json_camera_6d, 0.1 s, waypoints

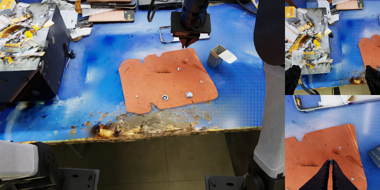R 125 -151 648, 0 44 90, 100 6 -3, 7. L -248 -190 398, 7 4 100, 100 2 -7, 94. Camera 545, -3 -53 -85
{"right": {"position": [0.125, -0.151, 0.648], "rotation": [0.069, -0.897, 0.437, 0.998, 0.063, -0.028], "gripper": 0.007}, "left": {"position": [-0.248, -0.190, 0.398], "rotation": [0.024, -0.999, 0.043, 0.998, 0.021, -0.066], "gripper": 0.094}}

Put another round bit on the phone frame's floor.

{"right": {"position": [0.151, -0.174, 0.674], "rotation": [0.047, -0.901, 0.431, 0.998, 0.026, -0.054], "gripper": 0.004}, "left": {"position": [-0.248, -0.190, 0.398], "rotation": [0.024, -0.999, 0.043, 0.998, 0.021, -0.067], "gripper": 0.094}}
